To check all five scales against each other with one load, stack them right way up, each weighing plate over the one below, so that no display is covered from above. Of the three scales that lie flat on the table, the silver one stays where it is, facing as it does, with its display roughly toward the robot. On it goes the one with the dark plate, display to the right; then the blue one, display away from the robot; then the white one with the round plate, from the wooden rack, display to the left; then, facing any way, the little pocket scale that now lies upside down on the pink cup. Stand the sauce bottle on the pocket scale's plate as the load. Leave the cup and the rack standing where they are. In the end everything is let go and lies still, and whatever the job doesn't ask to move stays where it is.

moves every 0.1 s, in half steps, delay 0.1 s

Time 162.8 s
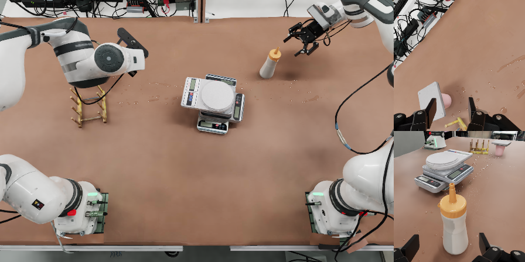C570 R609724429424553463457500590084e669654339 L425699392476574563566560454048e380591272

L412620485538488560500
L418624493540488562500
L424624505540488564500
L426624510540488564500
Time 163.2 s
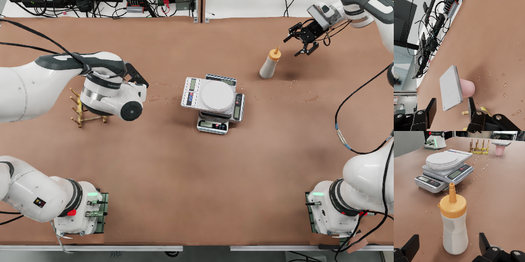C570 R609724429424553463457500590084e669654339 L411715388454547575543586472048e389594282

L436616518536488562500
L442608524536488558500
L456588534532488550500
L462570538528490544500
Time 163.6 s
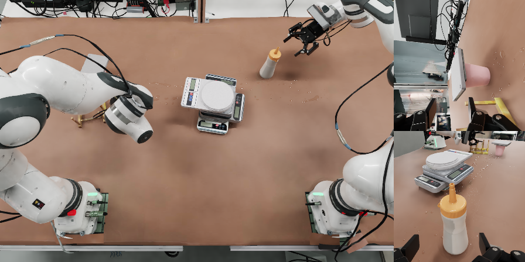C570 R609724429424553463457500590084e669654339 L401729388441518578516598489048e405606303

L472546538522490534500
L476522534518492526500
L484504526514494516500
L490490518512496510500
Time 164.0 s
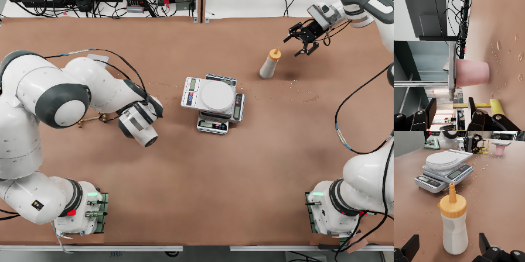C570 R609724429424553463457500590084e669654339 L398737392437506577503600495048e415618316

L494486512510498508500
L494484506510498508500
L492486504508498508500
L492488504508498508500
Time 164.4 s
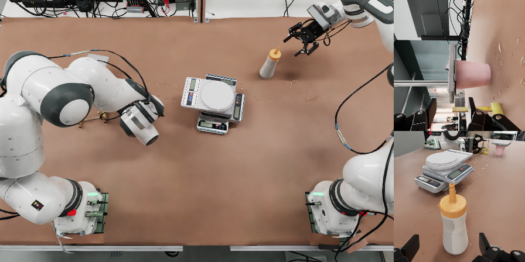C570 R609724429424553463457500590084e669654339 L398736393437504577503600497048e416619317

L492494502506498506500
L494500500504498504500
L496504498
L496506498
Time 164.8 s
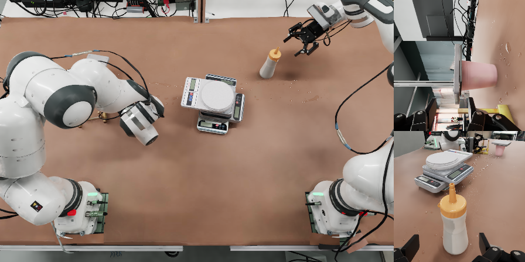C570 R609724429424553463457500590084e669654339 L397735393437500577500600499048e417620316

L496504498
L498500496
L498498496
L498498496
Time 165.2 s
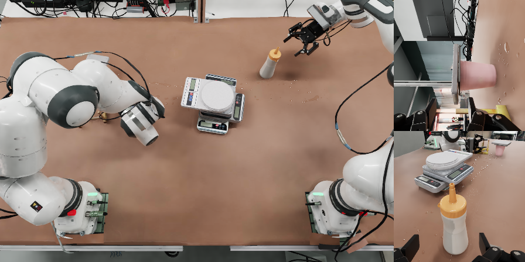C570 R609724429424553463457500590084e669654339 L397736394437500577500600500048e418621317

L498498496
L498498496
L500498496
hold
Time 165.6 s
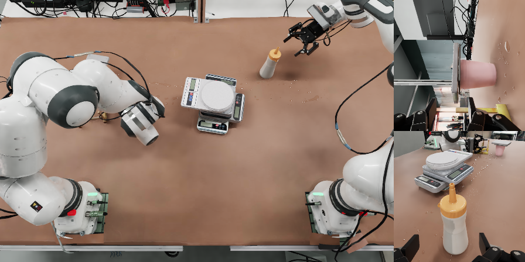C570 R609724429424553463457500590084e669654339 L397736393436500577500600500048e418621317

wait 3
L496496506
L490496514
L476496532
L462494548
L454496560
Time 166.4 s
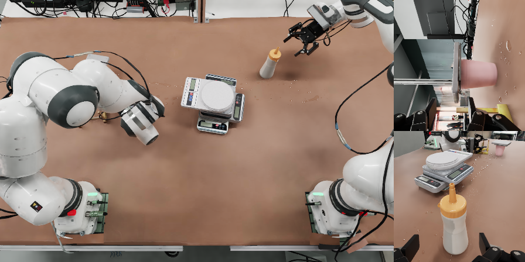C570 R609724429424553463457500590084e669654339 L395735395435499576499600501048e417621317

L452502566
L458506560496504498489
L466508552496506498489
L482510540494506498485
